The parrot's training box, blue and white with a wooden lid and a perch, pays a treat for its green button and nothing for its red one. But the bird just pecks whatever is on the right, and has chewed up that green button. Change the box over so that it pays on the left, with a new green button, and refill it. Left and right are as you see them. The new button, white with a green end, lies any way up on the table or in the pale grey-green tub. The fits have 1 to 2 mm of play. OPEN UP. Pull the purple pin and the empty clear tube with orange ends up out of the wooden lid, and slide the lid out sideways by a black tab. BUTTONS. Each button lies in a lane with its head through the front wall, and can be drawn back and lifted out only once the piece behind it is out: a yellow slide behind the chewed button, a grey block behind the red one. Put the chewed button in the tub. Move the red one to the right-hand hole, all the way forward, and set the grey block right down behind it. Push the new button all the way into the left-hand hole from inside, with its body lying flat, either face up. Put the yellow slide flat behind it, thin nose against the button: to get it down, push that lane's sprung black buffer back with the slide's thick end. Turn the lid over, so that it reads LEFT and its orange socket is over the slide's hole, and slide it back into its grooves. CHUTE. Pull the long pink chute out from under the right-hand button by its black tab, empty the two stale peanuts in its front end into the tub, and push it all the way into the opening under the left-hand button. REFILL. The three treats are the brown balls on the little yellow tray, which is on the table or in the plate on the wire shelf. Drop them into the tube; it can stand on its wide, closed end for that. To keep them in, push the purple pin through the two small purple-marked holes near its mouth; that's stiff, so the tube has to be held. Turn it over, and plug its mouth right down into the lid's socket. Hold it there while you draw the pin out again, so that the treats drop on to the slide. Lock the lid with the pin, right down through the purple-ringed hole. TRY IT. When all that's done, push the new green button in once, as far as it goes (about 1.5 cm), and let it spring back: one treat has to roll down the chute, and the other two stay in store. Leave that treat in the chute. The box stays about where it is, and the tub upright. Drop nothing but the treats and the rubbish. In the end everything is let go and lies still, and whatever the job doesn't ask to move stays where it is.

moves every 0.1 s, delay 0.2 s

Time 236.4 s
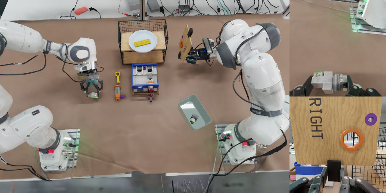C566 R554730424400500493493500600026e598636365 L415754363499571429402484486060e352623352

L498493498503452551490
L499491501504451551490
L500491502505450550490
L500491503505450550490
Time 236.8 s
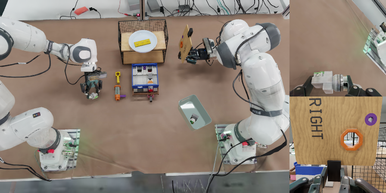C566 R554730424400500493493500600026e598636365 L415755361497569428440442446060e359620351

L500491503505450550490
L500491503505450549490
L501491502505450549490
L502491502505450549490
